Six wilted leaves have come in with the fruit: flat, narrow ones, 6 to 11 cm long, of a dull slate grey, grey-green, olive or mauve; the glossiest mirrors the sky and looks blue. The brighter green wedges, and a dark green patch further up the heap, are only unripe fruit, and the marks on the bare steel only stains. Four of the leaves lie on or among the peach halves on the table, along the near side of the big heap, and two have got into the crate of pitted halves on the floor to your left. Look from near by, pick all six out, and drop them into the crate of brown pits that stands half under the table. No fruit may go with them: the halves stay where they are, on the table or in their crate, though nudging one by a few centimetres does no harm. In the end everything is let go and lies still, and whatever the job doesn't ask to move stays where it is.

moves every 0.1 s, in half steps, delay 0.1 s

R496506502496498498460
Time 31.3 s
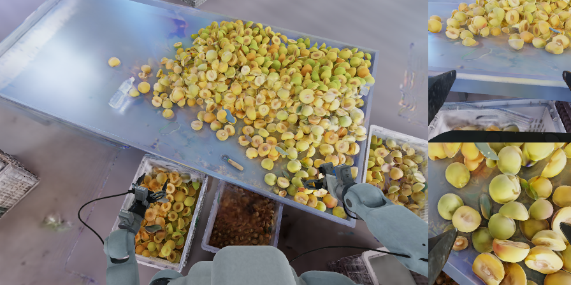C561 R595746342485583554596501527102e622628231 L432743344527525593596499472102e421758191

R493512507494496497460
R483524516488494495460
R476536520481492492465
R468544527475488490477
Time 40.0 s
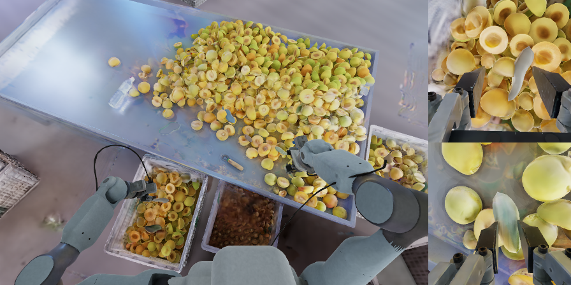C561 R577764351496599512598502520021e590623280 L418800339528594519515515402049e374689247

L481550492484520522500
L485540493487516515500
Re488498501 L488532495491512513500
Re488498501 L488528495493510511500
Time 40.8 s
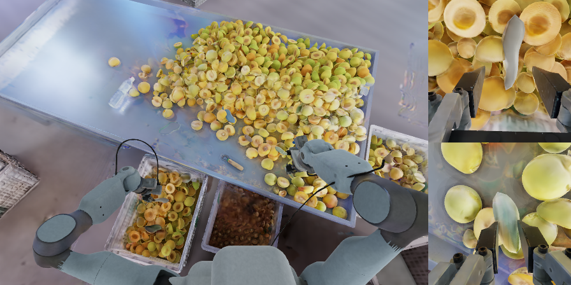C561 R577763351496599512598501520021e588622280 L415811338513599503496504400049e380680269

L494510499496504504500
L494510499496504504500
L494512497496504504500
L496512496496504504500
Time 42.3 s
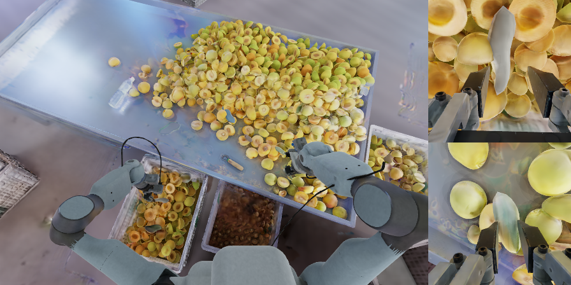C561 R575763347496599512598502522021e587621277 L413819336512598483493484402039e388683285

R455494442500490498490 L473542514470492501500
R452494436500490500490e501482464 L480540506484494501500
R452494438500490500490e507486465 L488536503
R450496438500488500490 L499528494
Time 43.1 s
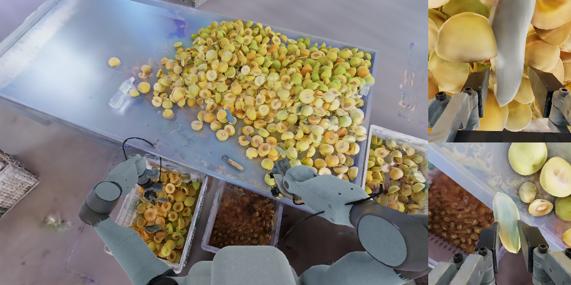C561 R557760325496599514594499534021e583614264 L410831336512594467496467406039e399695299

R450498438500488500490 L504500504500500500462
R455508442500488500490 L504500502500500500470
R461518445500488500490 L504500502500500498471
R467536451500490498490e517514531 L504500502500500498471
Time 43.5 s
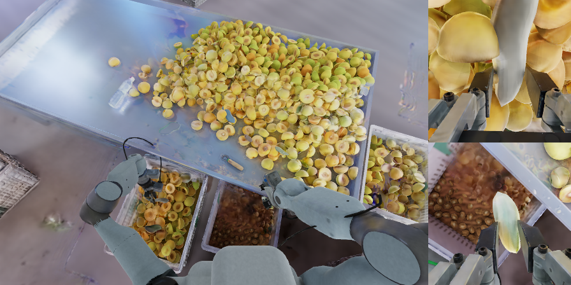C561 R548760315495599514591499541021e583613261 L410831336512594467496467406031e399695299

R470548453500490498490e527526556 Le507494507
R465556451498488500490 Le507492507
R468558453498488500490
R472560454498488498490e506544584 L498488502
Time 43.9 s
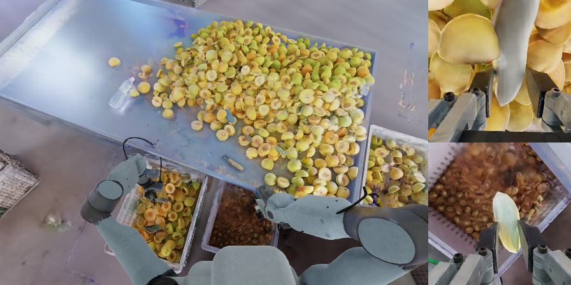C561 R541769307494599515588498547021e584617271 L410831336513593467496467406031e400694300

R474560452498490498490e515556593 L496474504
R468560453498490502490 L492454505
R472560456498488500490 L492440505
R481564464498488498490e488574591 L500432500
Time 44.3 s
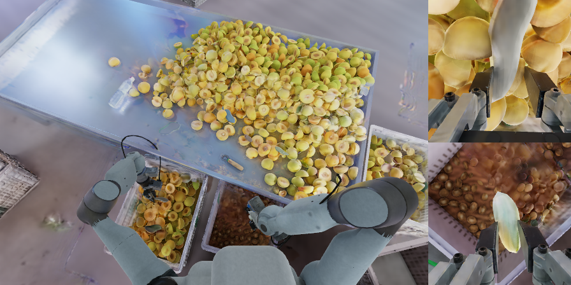C561 R536781300494599516585497553021e582626287 L410825337513593467496467406030e398691298

R483566471500490498490e503590594 L508430497
R484570473498492500490 L512430495500500500485
R486572479498490500490 L513430493500500500491
R495574484498490498490e494596567 L510452495500500500491
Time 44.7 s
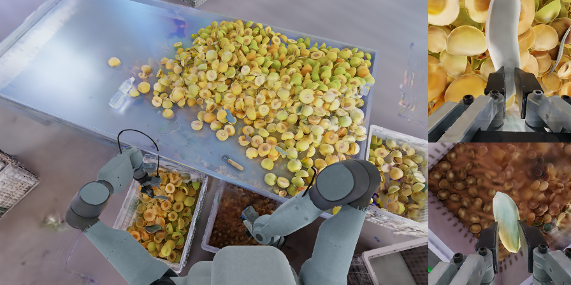C561 R532796295493598516580496560021e579641304 L412810336513593467496467406010e395682294

R500500500500500500490 L500500500500500500491
R500500500500500500490 L500500500
R495506507504494500490 L500494498
R503514492 L502490502
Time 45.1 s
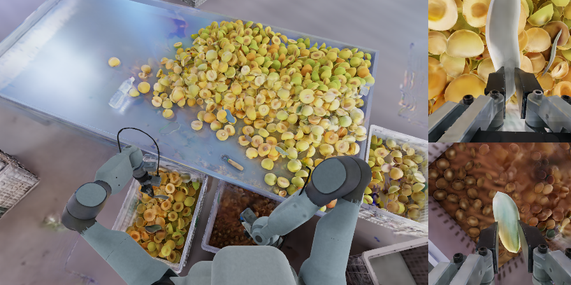C561 R532799296493598517579495562021e579648308 L412808336513594467496467406010e395680293

L500498500
Re486492497
Re486492497
hold
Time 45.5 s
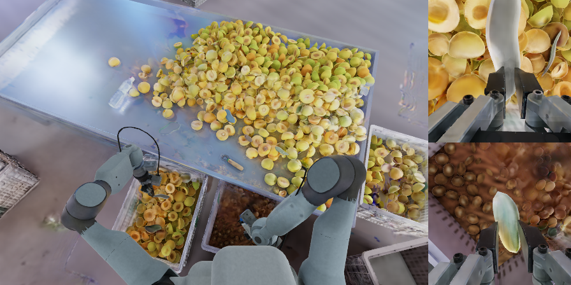C561 R532800295494599516578494562021e577648309 L413808337513594467496467406010e395680293

hold
hold
hold
hold
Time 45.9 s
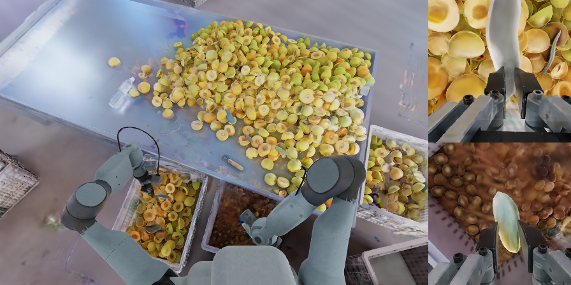C561 R532800295494598516578494562021e576649310 L413808336513593467496467406010e395679293

R500508498 L502498498
R498516498 L506496497502500500491
R497534492500496500490e525560530 L516490495
R495548490500494500490e530584537 L519486490502502498491
R492560481496496500490 L525484490504502498491
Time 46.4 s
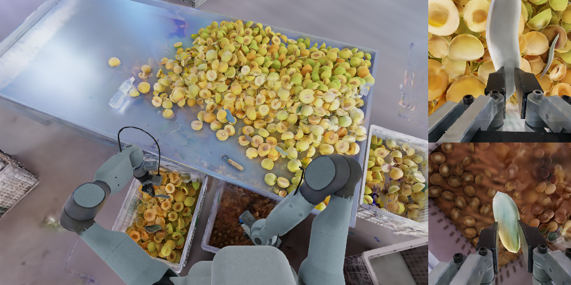C561 R532805295494598517577493564021e577655313 L414806336513594468496468405010e394678291

R491562487498496500490 L527482489
R497556490500496500517e514582525 L531480487504502498491e497474488
R499548492500496500517e536582519 L531480489e497474486
R499534492498500500514 L531480487504500498491
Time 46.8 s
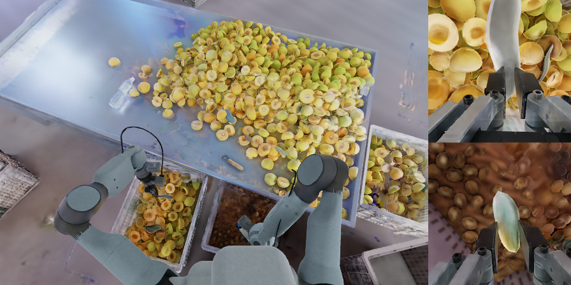C561 R531816293493598517574494567027e578671319 L420802334514594470495471404010e393674289

R498522498498502500505 L533480487
R498512502e538540501 L531478489504502498491
R498508500e548542498 L531480489506502497491
R496504496 L531480489
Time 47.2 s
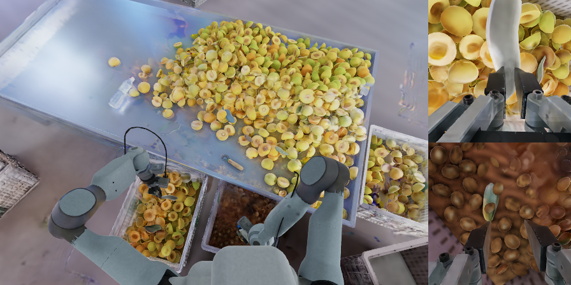C561 R531820292494599516575494566037e584679320 L426797332515595474495474404010e392671285

R496502498 L533480487504502498491e497484488
R500492502e530512493 L535480489
R500484502e537508491 L535482487504502498491
R498466502498498500500 L545488484506502497491
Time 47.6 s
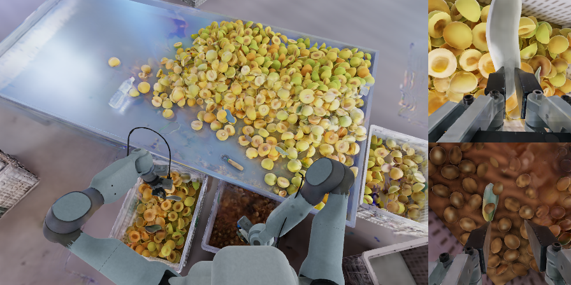C561 R531819293494599516575494566037e590680318 L433794330516596476494477403010e391668282

R501452506 L554492481506500497492
R501436516500496502500 L566496476506502497492
R503430514 L570498476508502495491
R503426514500496502500 L574498473508504495492
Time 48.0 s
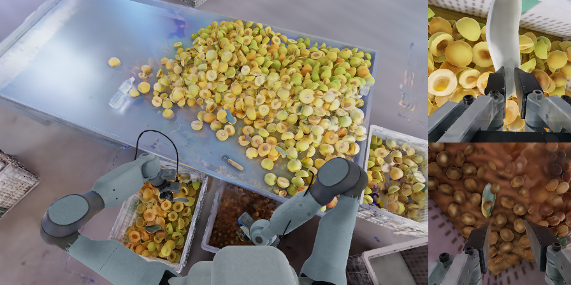C561 R532810294494599514574495568037e595673315 L442793327517596480494481402010e390667281

R503426514 L574500473506504495492
R504428518500496500500 L576500473506504495492
R504428520 L574502471506502497492
R507432528500496502500 L574500469506502497492
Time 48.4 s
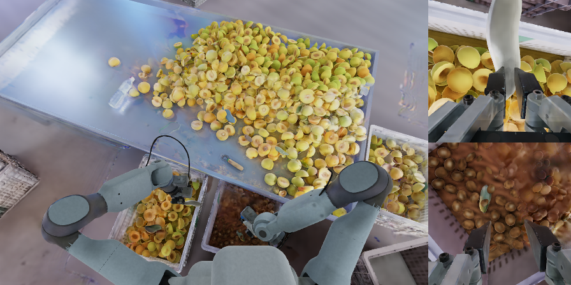C561 R534795297494599513572495569037e603659306 L457793323519597485493486401010e391667282

R511434533 L574500469508504495492
R516436539500498500500 L572502471508504495492
R516438543e520438438 L572502469506504495492e527488530
R514438545502498502500e510436437 L574502469506502497492e535482535
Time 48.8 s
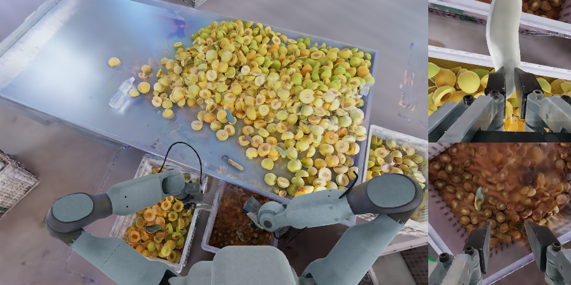C561 R536782303493599512570497571037e611649294 L471793318522597490492492401010e393668285

R520438544502496500500 L568502470506502499492
R520438544 L570500470506504497492
R518440545500498500500e499450442 L572500471506504495492e542486538
R518444547e473434444 L572502471508504495492e552480541
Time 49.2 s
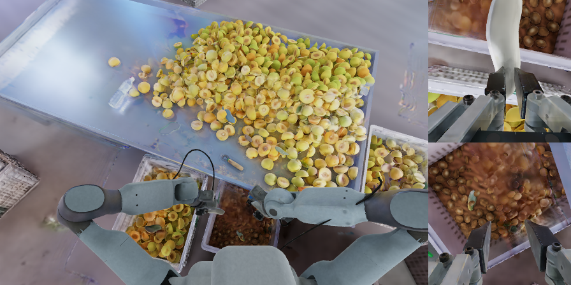C561 R540770310492599511568498573037e614639282 L486793314523597495491497400010e399666292

R527448554502498498500 L564506472508504497492
R529462558 L562514472506502497492
R534470563500498498500e443448471 L562522472506502497492e561504549
R536480565e449462487 L558534473506504497492e571502552
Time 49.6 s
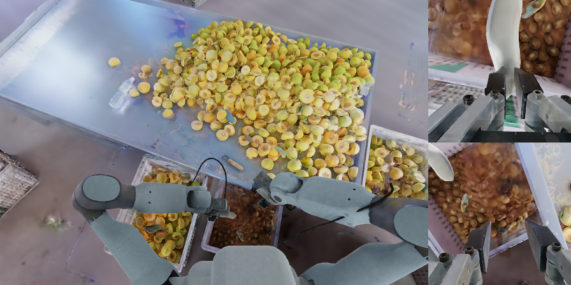C561 R544761320492599510566498575037e607628273 L499795310526597501490503401010e409666301

R537484571502500498500 L550544475506504497492
R534488569500498500500 L548550476506502497492
R532490567e471494515 L552550477506502497492e577528547
R536490569500500498500e461490518 L550550477506502497492e589518546
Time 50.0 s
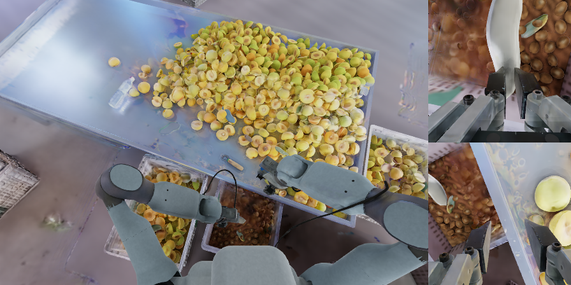C561 R551758333492599509564499577037e601624273 L510804305528596505489509401010e422671311

R536488569500498498500 L543550484506502497492
R534488569 L537548483504500498540
R534490569498500500500e456496526 L533544485504500498540e550542524
R534490569498498500500e438492528 L523538488502502498538e542528516
